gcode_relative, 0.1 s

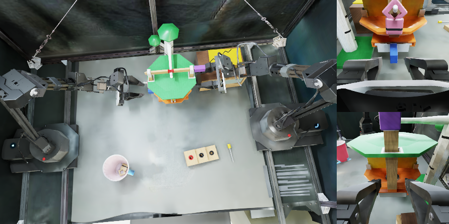R 199 -147 151, 3 96 -29, 100 -3 -1, 41. L 207 81 79, -5 -94 -34, -100 5 0, 38. Camera -184 -12 1019, 28 -1 -96, -9 -100 -1

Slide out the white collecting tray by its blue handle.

T1 G91 G1 X-1.4 Y1.7 Z1.1 A0.0 B0.0 C0.0 S41.7
T2 G91 G1 X0.0 Y0.0 Z0.0 A0.0 B0.0 C0.0 S38.0
